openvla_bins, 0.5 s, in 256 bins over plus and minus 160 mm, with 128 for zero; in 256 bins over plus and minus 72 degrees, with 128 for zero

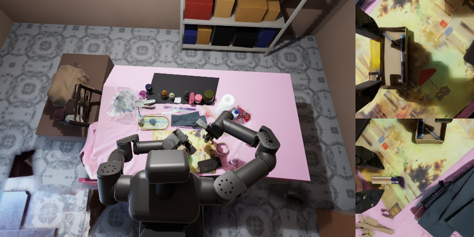R 229 143 1251, 0 33 94, 65 -72 26, 41. L 20 186 1253, 0 33 94, -73 65 -23, 83. Camera 1295, 0 -33 -94

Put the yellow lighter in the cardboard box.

126 136 146 128 128 128 100 129 135 147 128 128 128 164
